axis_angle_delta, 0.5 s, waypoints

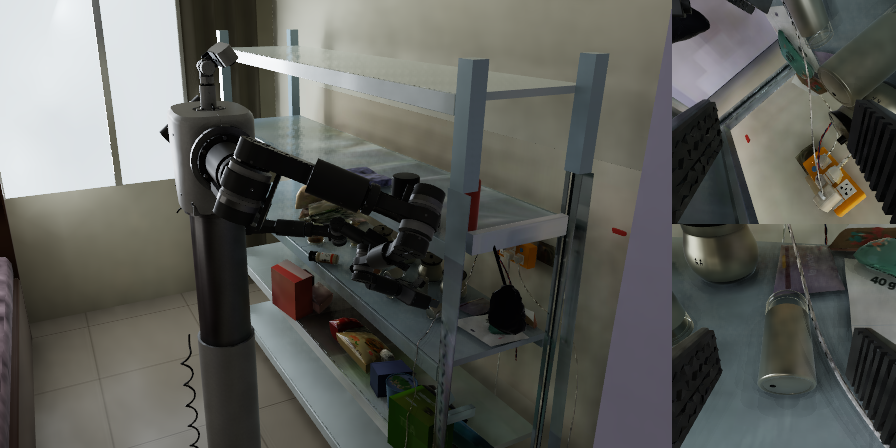R 573 -265 71, 86 16 -48, 19 -98 0, 58. L 575 -100 126, 48 -84 -25, 43 48 -77, 58. Camera -287 -1655 904, 35 87 -34, 93 -37 0

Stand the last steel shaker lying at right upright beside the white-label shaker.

right position: 1.1 0.0 -1.7; rotation: -0.90 -0.22 -0.39 0.1; gripper: 5.0
left position: -0.1 -0.5 -0.5; rotation: -0.46 0.78 0.42 5.3; gripper: 5.8
